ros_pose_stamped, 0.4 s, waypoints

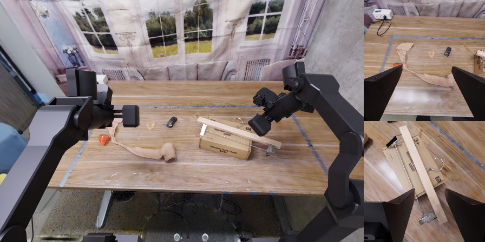R 400 -238 187, 39 24 -89, 67 -74 9, 51. L 348 254 265, 75 1 -67, 0 -100 0, 86. Camera -47 26 653, 69 3 -72, 2 -100 -2
right_pose: {position: {x: 0.4001, y: -0.2384, z: 0.1872}, orientation: {x: -0.903, y: -0.360, z: -0.231, w: 0.042}}
right_gripper: {position: 0.0507}
left_pose: {position: {x: 0.3475, y: 0.2543, z: 0.2653}, orientation: {x: -0.913, y: -0.001, z: -0.408, w: 0.002}}
left_gripper: {position: 0.0860}

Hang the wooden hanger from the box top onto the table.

right_pose: {position: {x: 0.4252, y: -0.2281, z: 0.1360}, orientation: {x: -0.831, y: -0.543, z: -0.100, w: 0.067}}
right_gripper: {position: 0.0523}
left_pose: {position: {x: 0.3475, y: 0.2545, z: 0.2653}, orientation: {x: -0.913, y: 0.000, z: -0.408, w: 0.002}}
